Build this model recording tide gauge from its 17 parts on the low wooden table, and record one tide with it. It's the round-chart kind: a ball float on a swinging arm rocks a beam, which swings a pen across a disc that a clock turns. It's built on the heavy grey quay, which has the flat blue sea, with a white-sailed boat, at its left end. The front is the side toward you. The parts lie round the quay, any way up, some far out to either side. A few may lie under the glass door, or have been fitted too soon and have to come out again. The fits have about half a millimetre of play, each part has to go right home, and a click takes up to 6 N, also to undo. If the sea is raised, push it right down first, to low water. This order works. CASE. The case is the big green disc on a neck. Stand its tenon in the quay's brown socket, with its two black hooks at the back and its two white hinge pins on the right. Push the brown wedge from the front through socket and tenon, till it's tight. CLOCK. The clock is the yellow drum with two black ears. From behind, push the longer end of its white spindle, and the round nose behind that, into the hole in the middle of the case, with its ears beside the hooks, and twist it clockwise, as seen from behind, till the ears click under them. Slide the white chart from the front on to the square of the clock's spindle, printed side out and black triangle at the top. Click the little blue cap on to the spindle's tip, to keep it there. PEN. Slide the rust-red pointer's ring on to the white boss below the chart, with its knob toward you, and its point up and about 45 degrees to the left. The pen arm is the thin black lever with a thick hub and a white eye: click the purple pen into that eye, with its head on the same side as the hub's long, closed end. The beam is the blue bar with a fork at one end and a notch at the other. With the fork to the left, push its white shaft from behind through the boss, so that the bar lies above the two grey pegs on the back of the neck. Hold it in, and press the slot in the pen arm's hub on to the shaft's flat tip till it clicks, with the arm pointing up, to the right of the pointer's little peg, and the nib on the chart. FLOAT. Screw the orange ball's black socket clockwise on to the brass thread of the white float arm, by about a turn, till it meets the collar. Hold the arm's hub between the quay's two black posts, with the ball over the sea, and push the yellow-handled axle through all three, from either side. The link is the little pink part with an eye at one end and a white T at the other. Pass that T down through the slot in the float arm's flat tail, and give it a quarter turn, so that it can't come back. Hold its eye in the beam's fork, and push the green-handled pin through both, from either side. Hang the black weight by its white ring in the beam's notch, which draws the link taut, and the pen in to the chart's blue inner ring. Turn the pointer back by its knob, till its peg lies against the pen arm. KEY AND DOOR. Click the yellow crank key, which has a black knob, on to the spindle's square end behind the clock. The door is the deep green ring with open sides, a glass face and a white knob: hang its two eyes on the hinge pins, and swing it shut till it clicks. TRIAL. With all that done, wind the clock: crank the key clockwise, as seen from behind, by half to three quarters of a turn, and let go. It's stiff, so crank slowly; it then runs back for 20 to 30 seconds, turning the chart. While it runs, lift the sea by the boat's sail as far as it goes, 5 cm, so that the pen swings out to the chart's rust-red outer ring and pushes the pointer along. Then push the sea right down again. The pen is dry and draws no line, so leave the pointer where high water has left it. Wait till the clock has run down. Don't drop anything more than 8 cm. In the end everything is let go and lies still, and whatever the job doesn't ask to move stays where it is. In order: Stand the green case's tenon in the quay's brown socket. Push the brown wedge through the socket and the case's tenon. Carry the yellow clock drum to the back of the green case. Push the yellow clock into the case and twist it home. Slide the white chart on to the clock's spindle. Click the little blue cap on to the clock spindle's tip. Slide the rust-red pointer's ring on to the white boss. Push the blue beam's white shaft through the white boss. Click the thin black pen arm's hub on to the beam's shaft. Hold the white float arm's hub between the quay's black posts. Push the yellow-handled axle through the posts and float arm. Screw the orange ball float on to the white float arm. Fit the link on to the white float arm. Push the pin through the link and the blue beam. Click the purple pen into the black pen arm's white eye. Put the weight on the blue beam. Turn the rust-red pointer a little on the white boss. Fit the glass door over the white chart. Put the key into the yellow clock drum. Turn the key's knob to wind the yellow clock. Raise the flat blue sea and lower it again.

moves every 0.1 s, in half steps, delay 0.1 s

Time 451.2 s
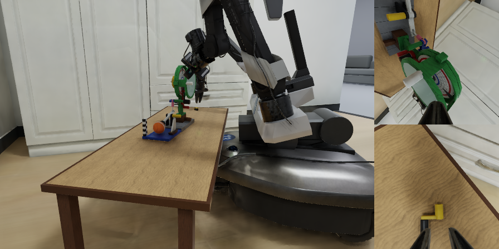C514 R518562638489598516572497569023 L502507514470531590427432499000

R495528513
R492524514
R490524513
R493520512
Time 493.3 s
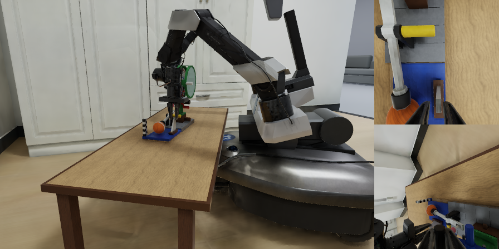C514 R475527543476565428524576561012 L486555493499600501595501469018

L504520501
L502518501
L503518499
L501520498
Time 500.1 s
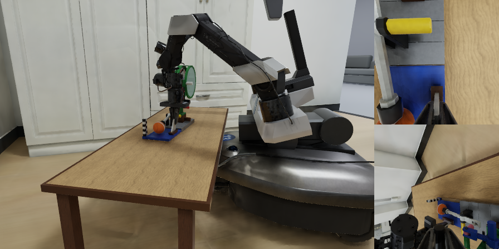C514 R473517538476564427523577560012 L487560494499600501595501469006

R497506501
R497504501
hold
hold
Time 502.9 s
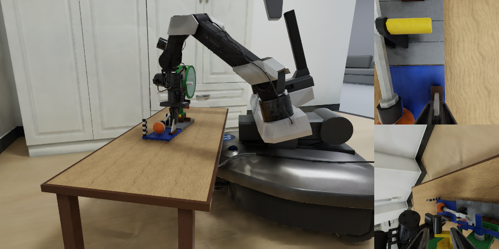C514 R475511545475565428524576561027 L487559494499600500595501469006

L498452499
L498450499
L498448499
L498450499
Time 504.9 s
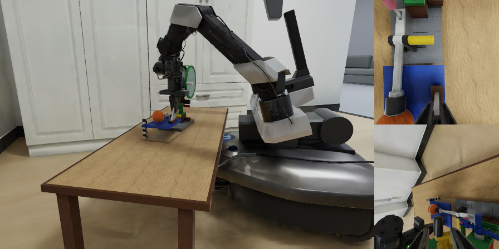C514 R475511546476565428524576561027 L487547494499600500595501469006

hold
hold
hold
hold
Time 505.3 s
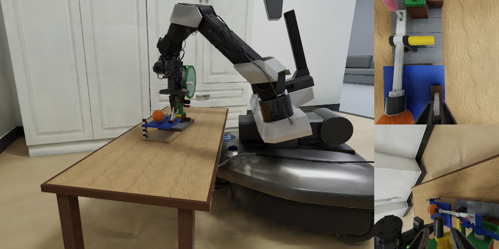C514 R475511546476565428524576561027 L487547494499600500595501469006

hold
hold
hold
hold
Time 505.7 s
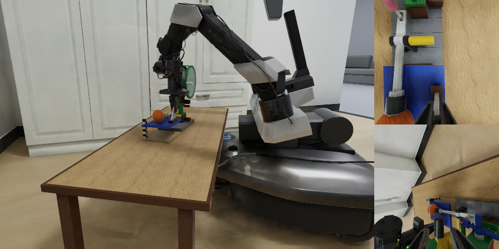C514 R475511546476565428524576561027 L487547494499600500595501469006

hold
hold
hold
hold
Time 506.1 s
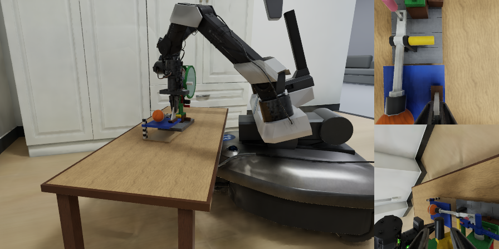C514 R475511546476565428524576561027 L487547494499600500595501469006

hold
L501510498
L499520497
L499526497
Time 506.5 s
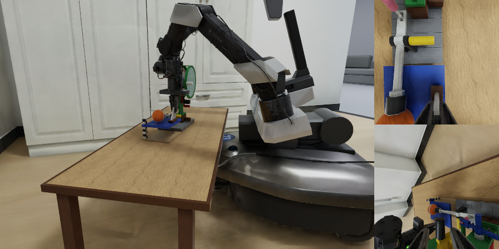C514 R475511546476565428524576561027 L487547494499600500595501469006

L499534497
L499540497
L499542497
L499544497
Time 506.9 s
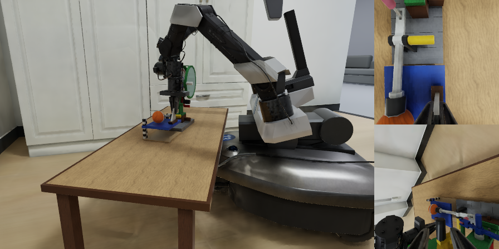C514 R475511546476565428524576561027 L487549494498600501595502469006

L499544497
L499542497
L499542497
L499544497
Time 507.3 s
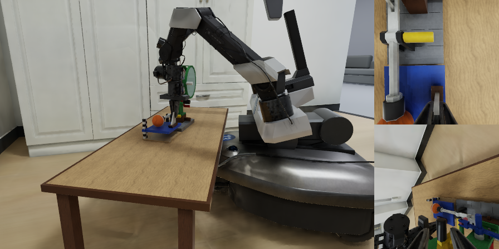C514 R475511546476565428524576561027 L487552494498600501595502469006

L499542497
L499536497
L499534497
L499536497
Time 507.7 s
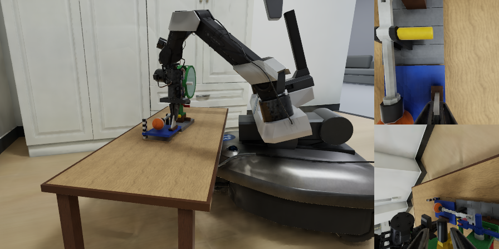C514 R475511546476565428524576561027 L487556494498600501595502469006

L499534497
L499534497
L499534497
L499532497
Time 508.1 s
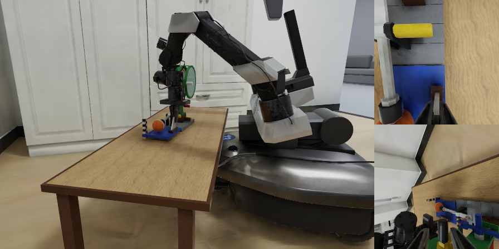C514 R475511546476565428524576561027 L487558494498600501595502469006

L499526497
L499524497
L499522497
L500522496
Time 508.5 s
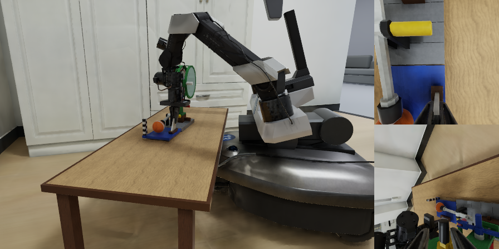C514 R475511546476565428524576561027 L487558494499600501595502469006

L500522496
L499518497
L499514497
L499512497
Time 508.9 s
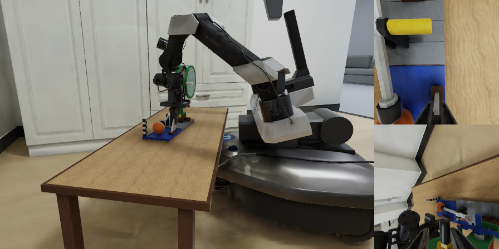C514 R475511546476565428524576561027 L487559494499600501595501469006

L499514497
L499514497
L499514497
L499514497
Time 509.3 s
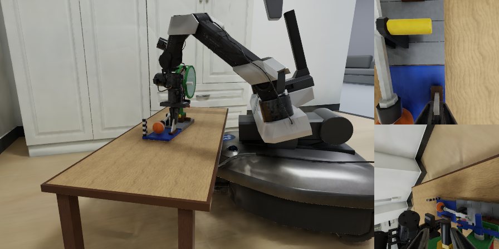C514 R475511546476565428524576561027 L487559494499600501595501469006

L499514497
L499512497
L499514497
L499514497
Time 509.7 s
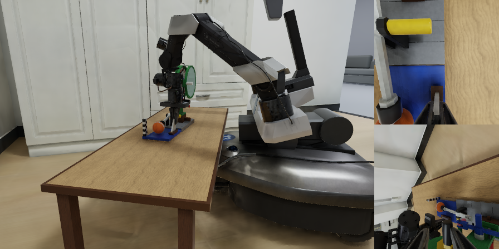C514 R475511546476565428524576561027 L487559494499600501595501469006

L499514497
L499514497
L499512497
L499514497
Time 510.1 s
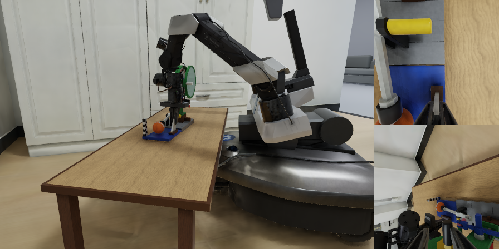C514 R475511546476565428524576561027 L487559494499600501595501469006

L499514497
L500508496
L500504496
L500506496499500497514
L500506496499500497512
L501504496499500497509
L506500500
L506498502
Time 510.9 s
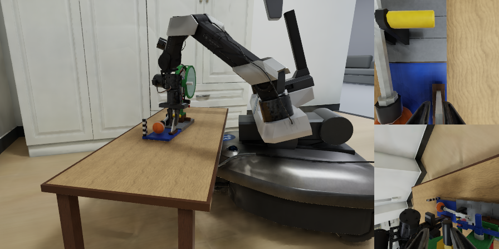C514 R475511546476565428524576561027 L486560493499600500595501470017

L506498502
L504498501
L504500500
L503476503
L504452506
